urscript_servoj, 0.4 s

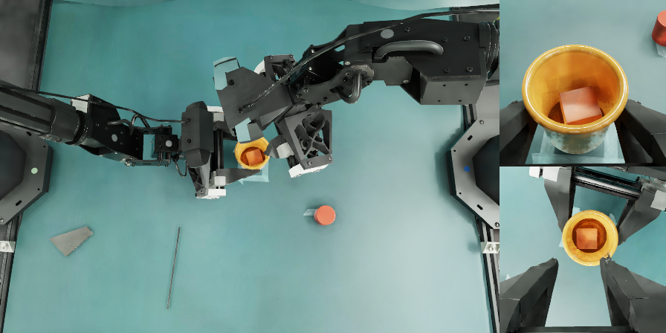R joints -7 4 12 13 51 -29, 15 -22 172, -14 38 -92, 95 31 -2, 30. L joints 3 20 46 1 -45 0, 20 -5 53, 4 -91 -42, -100 -5 1, 48. Camera -137 4 673, 22 -1 -98, 1 -100 1
servoj([-0.1210, 0.0761, 0.2088, 0.2242, 0.8845, -0.5046]) # right
rq_move(141) # right
servoj([0.0578, 0.3504, 0.7944, 0.0187, -0.7927, 0.0048]) # left
rq_move(71) # left

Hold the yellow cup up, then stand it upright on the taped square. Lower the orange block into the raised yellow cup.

servoj([-0.1281, 0.0230, 0.2524, 0.2231, 0.8913, -0.4973]) # right
rq_move(143) # right
servoj([0.0563, 0.4094, 0.7936, 0.0182, -0.8292, 0.0059]) # left
rq_move(242) # left
